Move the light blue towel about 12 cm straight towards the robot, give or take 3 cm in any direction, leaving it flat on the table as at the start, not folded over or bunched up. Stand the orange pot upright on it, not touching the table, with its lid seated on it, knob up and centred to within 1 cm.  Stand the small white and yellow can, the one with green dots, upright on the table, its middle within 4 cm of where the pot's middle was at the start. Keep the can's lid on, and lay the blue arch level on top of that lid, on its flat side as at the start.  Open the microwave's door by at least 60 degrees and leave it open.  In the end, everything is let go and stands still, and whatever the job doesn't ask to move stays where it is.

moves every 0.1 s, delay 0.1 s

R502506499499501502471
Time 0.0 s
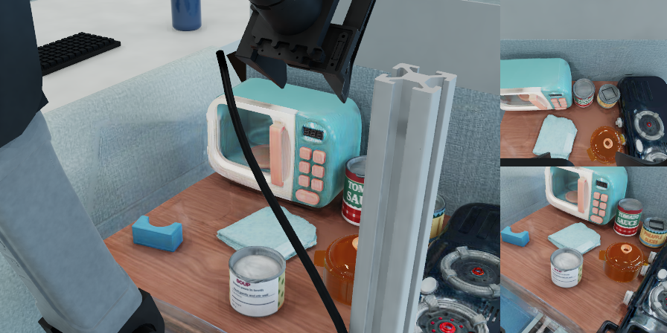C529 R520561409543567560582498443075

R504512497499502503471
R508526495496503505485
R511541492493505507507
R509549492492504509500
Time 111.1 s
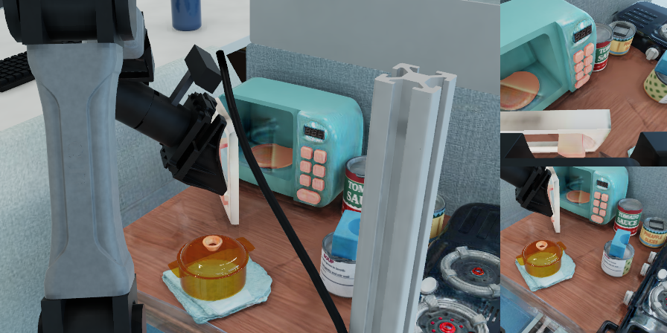C529 R493608437578560519524500403036

R500496500500494499538
R498497499500487499525
R496497498501480500500
R498495500502475500500
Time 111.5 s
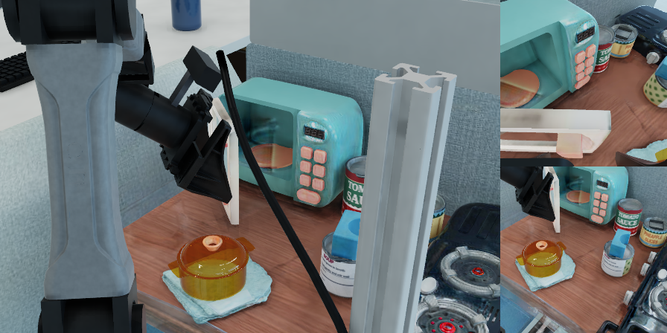C529 R493609435578559521529496404075

R499493509504471502500
R502493517506469503500
R506493519506468504500
R506493523505466503500
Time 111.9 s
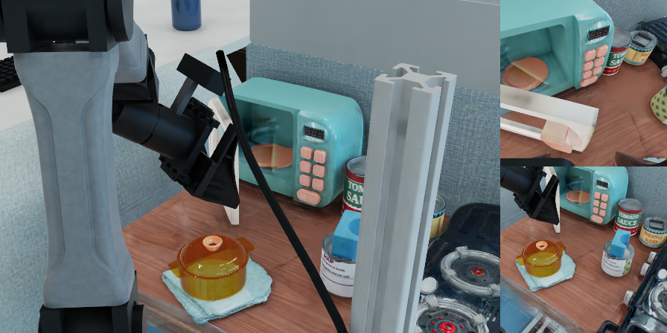C529 R494609433571559537550494414075

R502491526505465503500
R497491528506463502500
R494491526506463502500
R489491521506463501500
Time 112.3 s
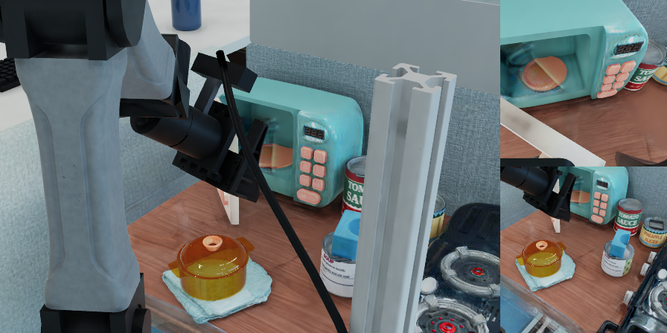C529 R498610437557561554571496430075

R485490518505463501500
R482490514505464501500
R482490512505467501500
R484491508505473500500
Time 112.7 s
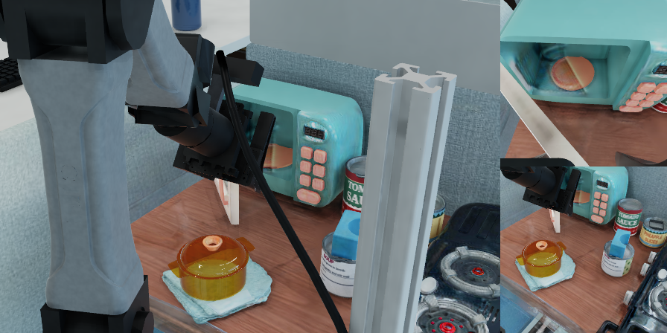C529 R497609441538562568588498452075

R486492506505479500500
R482492501505485500500
R477492496505489500500
R470492492505492500500
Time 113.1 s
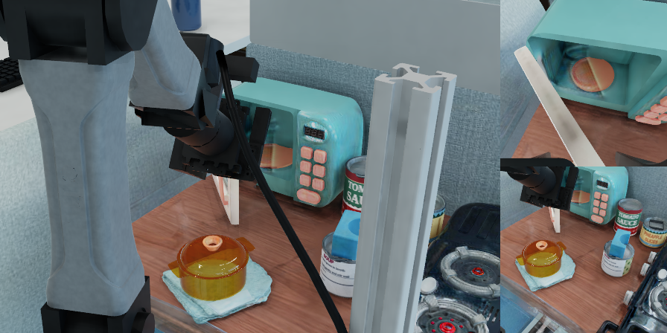C529 R495609442527562573594498466075

R463492492505493500500
R458492494505495500500
R462493495505498501500
R476493496505500501500
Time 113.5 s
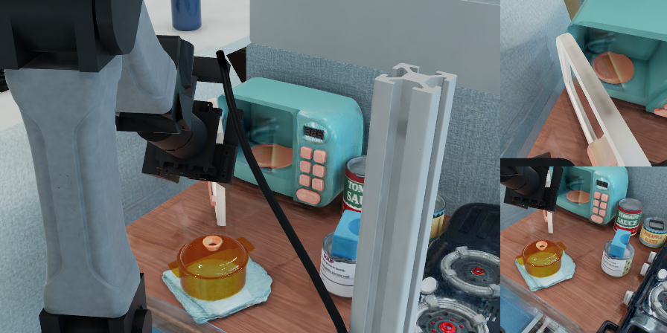C529 R484609440522562575596498473075

R481494496504503501500
R484495496504504500500
R481496496504504500500
R484496496503503501500
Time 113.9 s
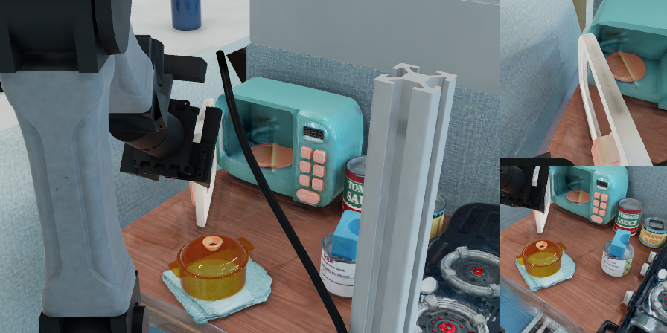C529 R478608440523561576596498472075

R489497497503506501500
R492497498502507501500
R490498499502508501500
R491498500501506501500
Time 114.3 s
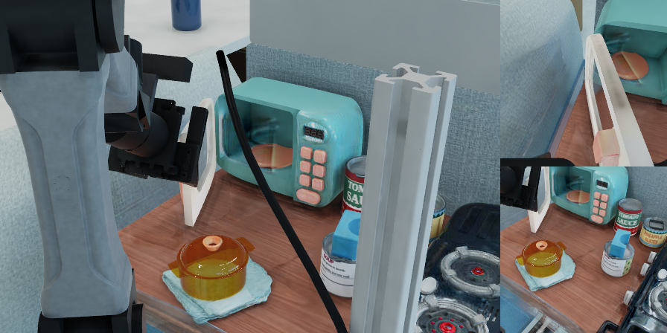C529 R474608440527559576595499468075

R491498502501507501500
R491498503501507501500
R492500502500505500500
R494501500500503500500
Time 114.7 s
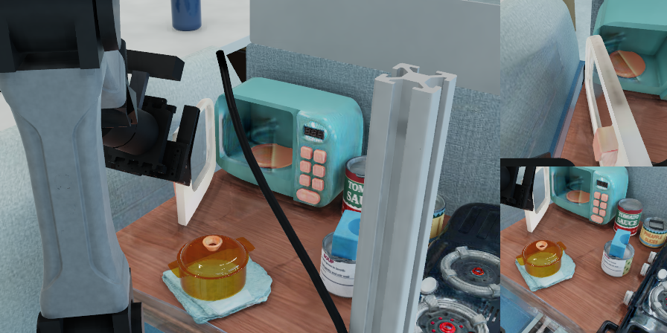C529 R472607441532559575592499462075

R497501500
R498501500
R497501500
R496501500
